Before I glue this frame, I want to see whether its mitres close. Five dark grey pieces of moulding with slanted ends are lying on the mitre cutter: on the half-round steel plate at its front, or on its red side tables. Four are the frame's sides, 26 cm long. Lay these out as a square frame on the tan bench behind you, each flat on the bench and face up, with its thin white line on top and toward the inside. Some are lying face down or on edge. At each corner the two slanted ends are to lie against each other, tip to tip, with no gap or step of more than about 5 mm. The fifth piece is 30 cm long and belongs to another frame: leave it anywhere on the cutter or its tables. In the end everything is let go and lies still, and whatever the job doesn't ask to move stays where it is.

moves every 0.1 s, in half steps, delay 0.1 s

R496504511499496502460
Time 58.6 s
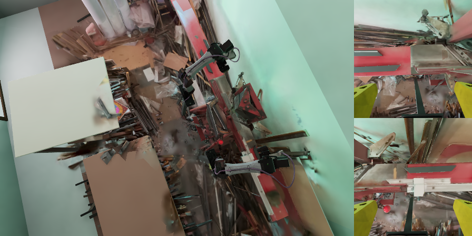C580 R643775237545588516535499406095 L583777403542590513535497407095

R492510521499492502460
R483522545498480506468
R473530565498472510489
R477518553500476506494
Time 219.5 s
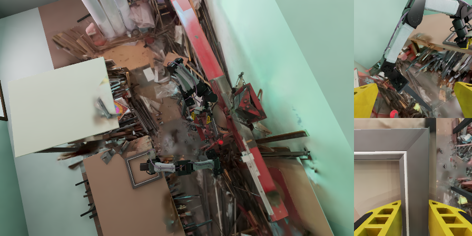C580 R449868231491594532594498534033 L540785297478528407413537532094

R500502500501500498539
R499502497499498502508
R499504497
R499504497
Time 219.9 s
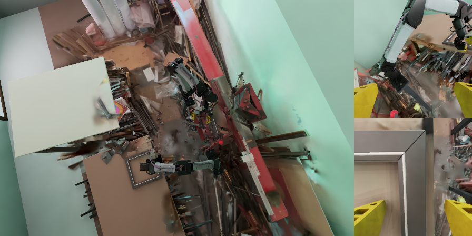C580 R449868232491594533594497534072 L540785297478528407413537532094

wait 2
R503502499
R503502499
R503498499
R503492497
R503478499
R503464499
R501440496496498500500
R498416493495496502500
R495384485489490506523
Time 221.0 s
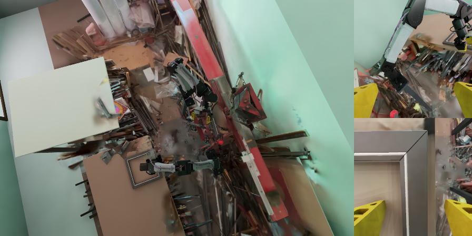C580 R449868231491594533594497534072 L540785297478528407413537532094

R488352481484486515523
R479356483486488520512
R476334478483482528500
R484330475479476528500
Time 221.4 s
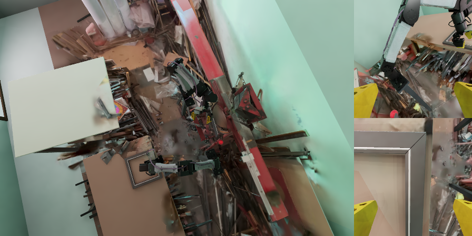C580 R448855228487596526592502538094 L540785297478528407413537532094

R496336471477472527500
R500338472477470527500
R502364479482474525500
R499388485486480520500
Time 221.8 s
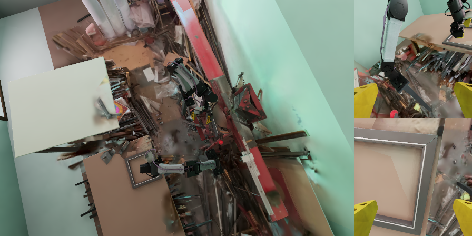C580 R448838223475596513586515549094 L540785297478528407413537532094

R502422494492486516500
R502440501495492513500
R500444504496494511500
R495436507497496514500
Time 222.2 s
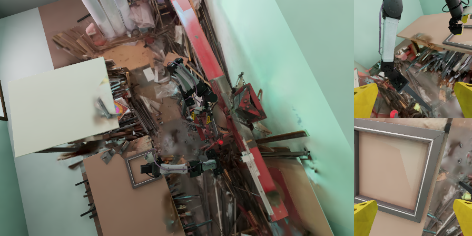C580 R449836221475596509584517552094 L540785297478528407413537532094

R493434508499498515500
R492432510499498515500
R492436510499500515500
R493448506499500513500
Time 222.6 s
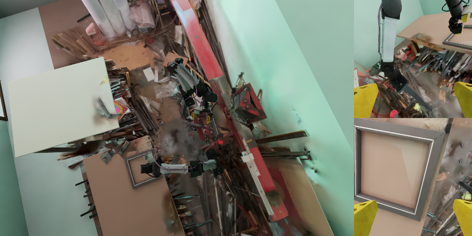C580 R449832222472596508583520553094 L540785297478528407413537532094

R493466502499500508500
R494488498
R497504497
R501510498
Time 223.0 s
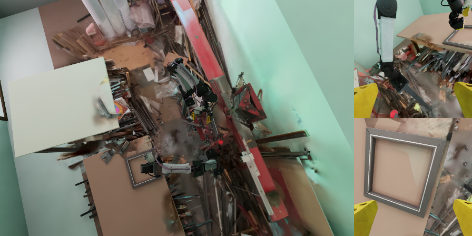C580 R448827222467594508582524553094 L540785297478528407413537532094

R501510498
R501510498
R500510500
R500510500
R500510500
R500510500
R500510500
R500510500
R500508500
R500508500
R500508500
R500506500
hold
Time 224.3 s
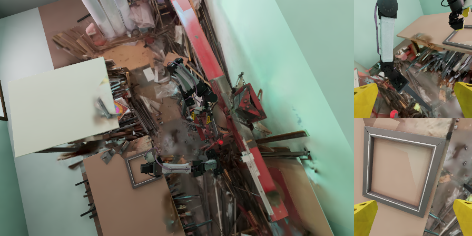C580 R448828222468595508582523553094 L540785297478528407413537532094

hold
hold
hold
hold
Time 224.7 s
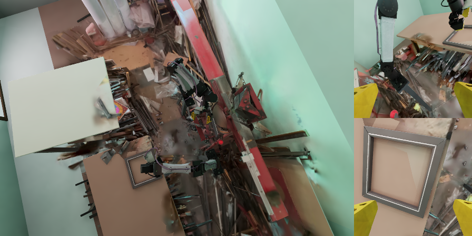C580 R448828222468595508582523553094 L540785297478528407413537532094

hold
hold
hold
hold
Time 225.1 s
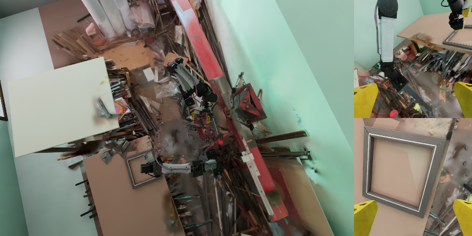C580 R448828222468595508582523553094 L540785297478528407413537532094

hold
hold
hold
hold
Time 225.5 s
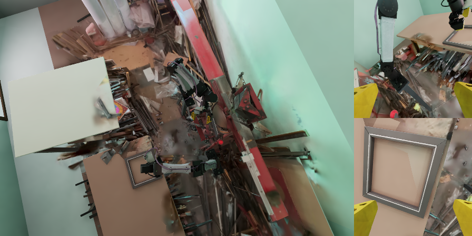C580 R448828222468594508582523553094 L540785297478528407413538532094

done
